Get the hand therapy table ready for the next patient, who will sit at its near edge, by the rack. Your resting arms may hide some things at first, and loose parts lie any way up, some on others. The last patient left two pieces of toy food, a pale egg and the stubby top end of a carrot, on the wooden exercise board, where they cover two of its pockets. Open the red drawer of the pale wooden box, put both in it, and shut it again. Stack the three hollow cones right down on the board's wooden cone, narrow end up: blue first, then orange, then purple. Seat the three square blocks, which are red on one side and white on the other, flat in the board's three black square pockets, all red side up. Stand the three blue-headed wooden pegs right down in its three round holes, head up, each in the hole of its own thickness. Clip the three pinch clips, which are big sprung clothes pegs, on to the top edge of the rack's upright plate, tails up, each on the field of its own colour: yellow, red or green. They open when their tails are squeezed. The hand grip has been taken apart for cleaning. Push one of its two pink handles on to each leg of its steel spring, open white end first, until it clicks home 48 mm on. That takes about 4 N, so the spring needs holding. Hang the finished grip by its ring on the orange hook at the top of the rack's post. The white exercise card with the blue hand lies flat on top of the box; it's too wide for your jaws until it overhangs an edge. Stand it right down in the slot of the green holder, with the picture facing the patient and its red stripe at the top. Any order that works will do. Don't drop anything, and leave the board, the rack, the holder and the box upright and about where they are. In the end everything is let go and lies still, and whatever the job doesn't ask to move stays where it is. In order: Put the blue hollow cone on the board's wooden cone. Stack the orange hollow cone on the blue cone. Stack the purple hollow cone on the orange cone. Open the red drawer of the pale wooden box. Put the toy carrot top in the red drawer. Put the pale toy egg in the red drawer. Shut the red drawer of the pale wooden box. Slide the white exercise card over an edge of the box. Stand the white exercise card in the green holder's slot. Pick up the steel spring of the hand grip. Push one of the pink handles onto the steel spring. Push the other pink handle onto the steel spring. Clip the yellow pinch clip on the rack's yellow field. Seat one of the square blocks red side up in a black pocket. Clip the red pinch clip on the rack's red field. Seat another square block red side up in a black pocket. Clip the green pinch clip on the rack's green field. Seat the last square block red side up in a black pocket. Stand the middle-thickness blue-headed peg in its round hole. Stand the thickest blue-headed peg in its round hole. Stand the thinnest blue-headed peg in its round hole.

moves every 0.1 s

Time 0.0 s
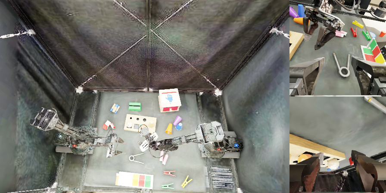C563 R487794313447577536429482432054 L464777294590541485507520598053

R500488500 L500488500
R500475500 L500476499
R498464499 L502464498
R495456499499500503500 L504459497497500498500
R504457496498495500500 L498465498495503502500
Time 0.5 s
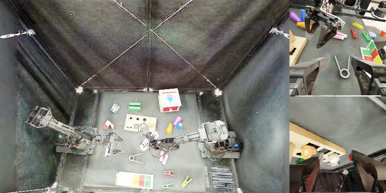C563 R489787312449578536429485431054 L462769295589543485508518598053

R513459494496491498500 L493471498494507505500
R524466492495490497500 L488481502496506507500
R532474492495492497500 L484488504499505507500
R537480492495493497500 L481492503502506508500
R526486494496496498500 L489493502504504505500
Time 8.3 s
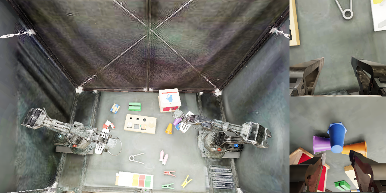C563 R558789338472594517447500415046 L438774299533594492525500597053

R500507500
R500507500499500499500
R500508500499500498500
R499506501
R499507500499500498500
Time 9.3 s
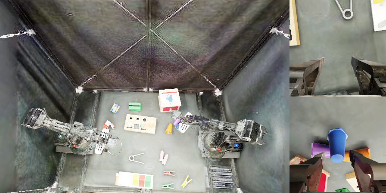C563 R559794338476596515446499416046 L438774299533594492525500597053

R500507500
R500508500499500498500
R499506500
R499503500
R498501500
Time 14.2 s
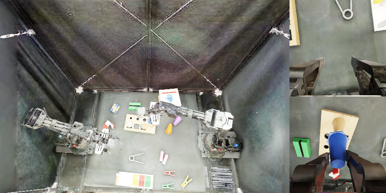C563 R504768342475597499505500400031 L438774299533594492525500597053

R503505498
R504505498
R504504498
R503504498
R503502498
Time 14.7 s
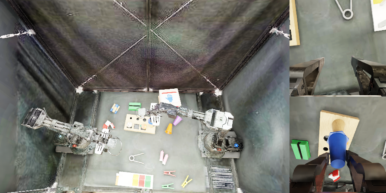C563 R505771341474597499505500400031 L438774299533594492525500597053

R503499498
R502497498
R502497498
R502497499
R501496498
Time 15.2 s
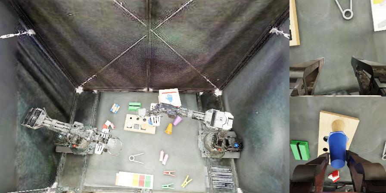C563 R505772341475597499505500400031 L438774299533594492525500597053

R501496499
R501496500
R501497500
R501498500
hold
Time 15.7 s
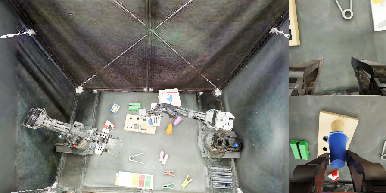C563 R506771341474596499506500400031 L438774299533594492525500597053

hold
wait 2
R500503500
R500506500
R500507501
R500509500
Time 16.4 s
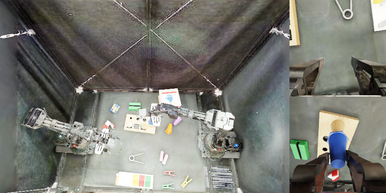C563 R506772341473596499506501400031 L438774299533594492525500597053

R500510501
R500510501
R501512500499500498490
R500513500
R500514500
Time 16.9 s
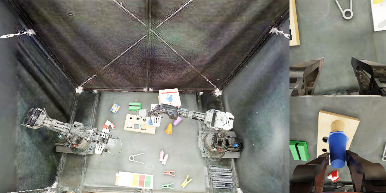C563 R505774341473596499506501400031 L438774299533594492525500597053

R500514500
R501515501
R501514501
R501515500
R501515500
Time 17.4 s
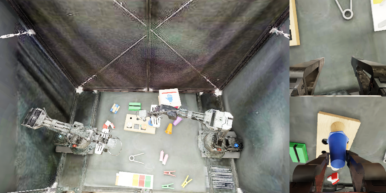C563 R505777341473596499506501400031 L438774299533594492525500597053

R501514500
R501515500
R500515500
R501515501
R501514500
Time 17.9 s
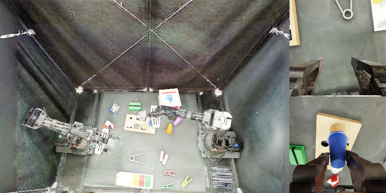C563 R505780341473596499506500400031 L438774299533594492525500597053

R501514500499500498490
R501514500
R502515501
R501515501
R502515501
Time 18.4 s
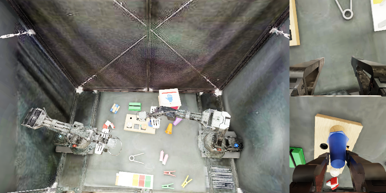C563 R505783341473596498506500400031 L438774299533594492525500597053

R501512501
R501508501
R501507501
R501507501
R501507500
R501507500
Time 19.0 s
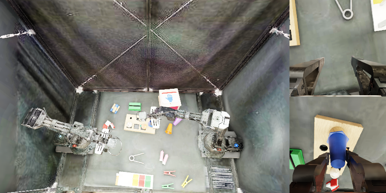C563 R505785341474596498506500400031 L438774299533594492525500597053

R501505501
R501503501
R500502501
hold
hold
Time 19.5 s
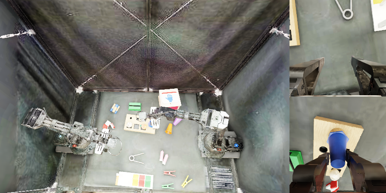C563 R506786341475597498506499400031 L438774299533594492525500597053

hold
hold
R500499500499500500514
R500499500500500500514
R500500499500500500512
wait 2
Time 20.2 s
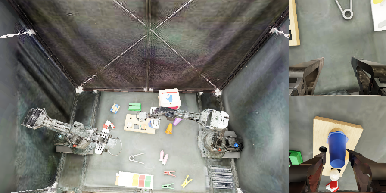C563 R506786341475597497506499400044 L438774299533594492525500597053

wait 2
R501494501
R502487501
R502477500
R501466501
R502466501499493504505
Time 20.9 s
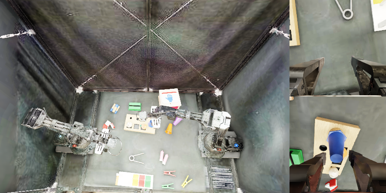C563 R507781340476597496509498400045 L438774299533594492525500597053

R503472501497486506505
R507480501497483507500
R511485500496482507500
R517492498496482506500
R522499496496482506500
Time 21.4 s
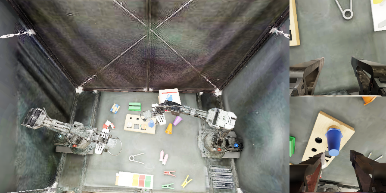C563 R512775340471594484537496407048 L438774299533594492525500597053

R526504496495482506500
R528506495495482506500
R529510495495482505500
R530511494495482505500
R530513493495482505500
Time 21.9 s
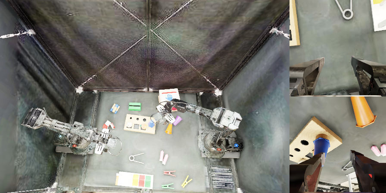C563 R523780339470591470565497424048 L438774299533594492525500597053

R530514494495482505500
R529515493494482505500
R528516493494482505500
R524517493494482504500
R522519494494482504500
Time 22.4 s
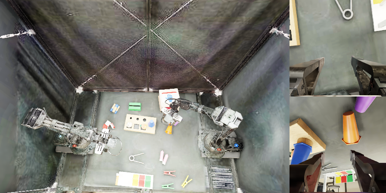C563 R535786337474586457585500448048 L438774299533594492525500597053

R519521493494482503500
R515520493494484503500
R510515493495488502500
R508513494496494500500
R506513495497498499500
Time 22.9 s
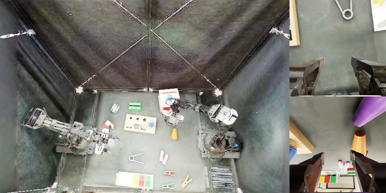C563 R539793336479584450594503466048 L438774299533594492525500597053

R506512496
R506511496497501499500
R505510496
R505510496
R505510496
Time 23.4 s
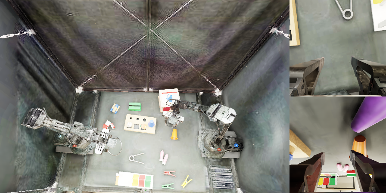C563 R540796336479583449594503466048 L438774299533594492525500597053

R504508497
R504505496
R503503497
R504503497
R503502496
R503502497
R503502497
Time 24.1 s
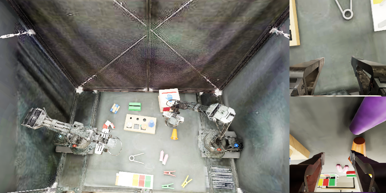C563 R540798335479583448594502466048 L438774299533594492525500597053

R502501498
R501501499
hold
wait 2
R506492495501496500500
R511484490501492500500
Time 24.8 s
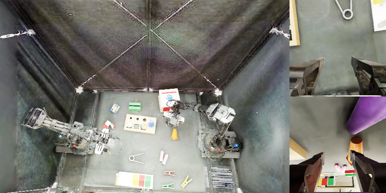C563 R542797334481583447595501467048 L438774299533594492525500597053

R516483485501489500500
R517488483501488500500
R515493483501489500500
R511495486501492501500
R507500491501495501500
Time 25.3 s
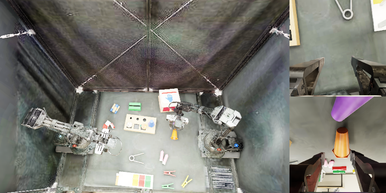C563 R548793328488583445598501480048 L438774299533594492525500597053

R504505494501497500500
R502508497
R501508498
R501508497
R501508497
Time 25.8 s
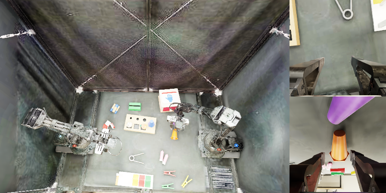C563 R550796328488583446598501481048 L438774299533594492525500597053

R502509496
R500506497
R499503497
R500502497
R500502497
R500501498
R499501498
hold
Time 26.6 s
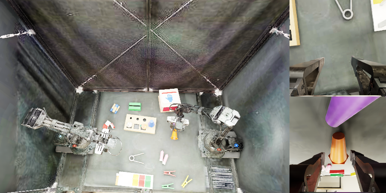C563 R550798327489583446598501481048 L438774299533594492525500597053

hold
hold
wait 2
R500502501
R500506500
R500505500
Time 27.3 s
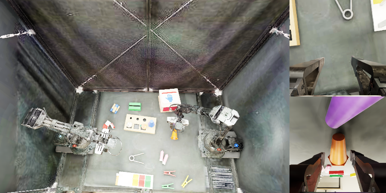C563 R550799327489583446598501482048 L438774299533594492525500597053

R500506500
R500507500
R500505499
R500506500499500500500
R499507499
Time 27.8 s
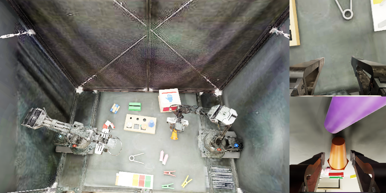C563 R550802327489583445598501482048 L438774299533594492525500597053

R499505500
R500505501499501499500
R500507500
R499505501
R499505501
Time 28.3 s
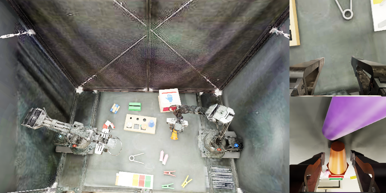C563 R550805327490582444598500482048 L438774299533594492525500597053

R499506501
R499505501
R500503500
hold
hold
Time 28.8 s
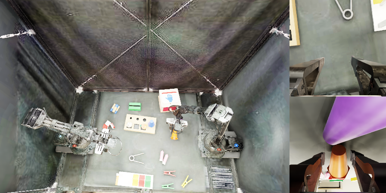C563 R550806327490583445598500482048 L438774299533594492525500597053

hold
R500500500500500500460
R500500500500500500460
R500500500500500500465
R500499500500500500471
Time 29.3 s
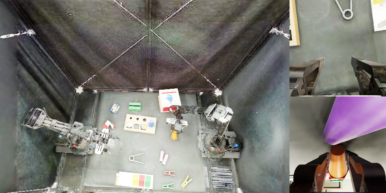C563 R550806327490583445598500482030 L438774299533594492525500597053

R500500500500500500471
R500500501500500500471
R500499501
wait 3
R500495500
R500490501
R500483500
R499479501
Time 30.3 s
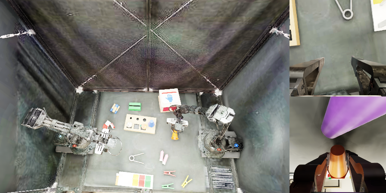C563 R551803326491582444598499483030 L438774299533594492525500597053

R496476504508501499490
R493473505516502497490
R489468505520501497490
R486464506522500498490
R481460509522500498490
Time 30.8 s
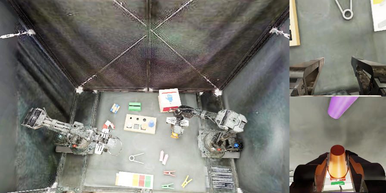C563 R548791327495593464598497479030 L438774299533594492525500597053

R479457510522500498490
R475456510522500498490
R473456511523500498490
R471457511523501498490
R469457511522500498490
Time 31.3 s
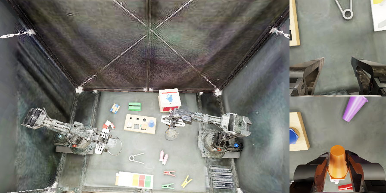C563 R539774331502600496597497477029 L438774299533594492525500597053

R467461512522500498490
R466465512522501497490
R466469512522501497490
R466472511522501497490
R466475511522501498490
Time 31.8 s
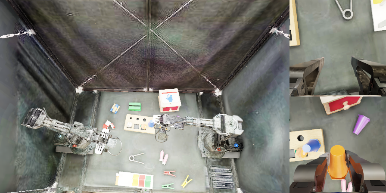C563 R526761336510595528597497475029 L438774299533594492525500597053

R465478511522501498490
R467483511522501498490
R468485510522501498490
R470488510522501498490
R471490509522501499490
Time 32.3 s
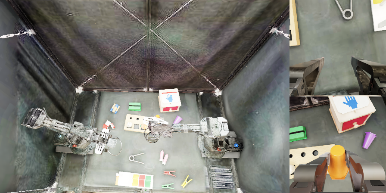C563 R514757340517581556596498473029 L438774299533594492525500597053

R474492508522501499490
R477494506523500499490
R481497505523500499490
R484498505522501499490
R488501503522501499490
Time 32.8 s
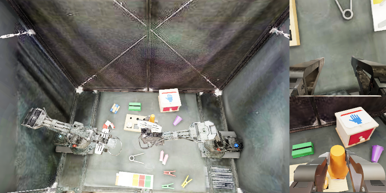C563 R507759343523557579596501471029 L438774299533594492525500597053

R492501502522501499490
R495502501515500500490
R498504499507499501490
R500503501503499502490
R500503500
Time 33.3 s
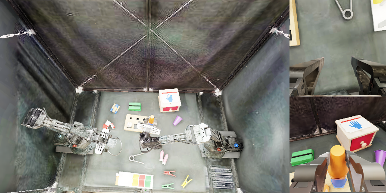C563 R507763343525544586595503470029 L438774299533594492525500597053

R499502500
R499502499
R499503499
R498501500
R497498499
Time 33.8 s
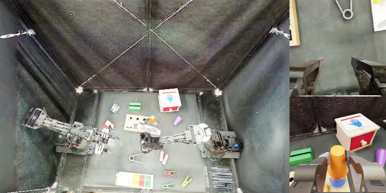C563 R508765343525544586595503470029 L438774299533594492525500597053

R497496499
R497496499
R497496499
R497496499
R498496500
R498496500
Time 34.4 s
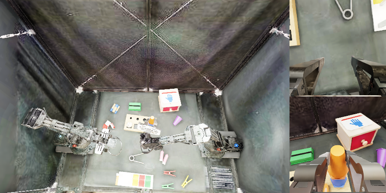C563 R507765343524544587596504471029 L438774299533594492525500597053

R499496500
R499497500
R499498500
R500497500
R500497500
R500498500
R499498500
R500498500
hold
R500498500
hold
